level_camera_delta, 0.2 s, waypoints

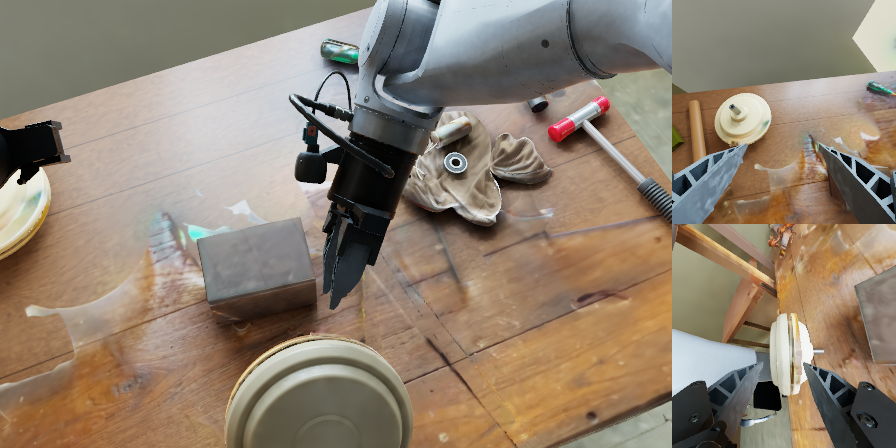R -4 608 248, -32 58 -75, -15 75 65, 46. L -312 545 352, -11 84 53, 97 -3 24, 83. Camera 791, 0 88 47, 100 0 0

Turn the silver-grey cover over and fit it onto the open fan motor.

R501501499500499501501
